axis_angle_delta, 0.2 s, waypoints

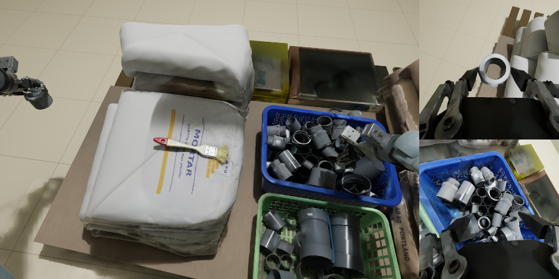R 633 -378 271, 50 27 -82, 82 -46 35, 101. L 595 642 428, 53 19 -83, 34 -94 0, 69. Camera 110 -5 1036, 53 8 -84, 14 -99 0

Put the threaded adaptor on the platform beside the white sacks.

right position: 1.0 -11.1 -2.2; rotation: -0.99 0.13 -0.07 13.6; gripper: 10.1
left position: 0.0 0.0 0.0; gripper: 2.8
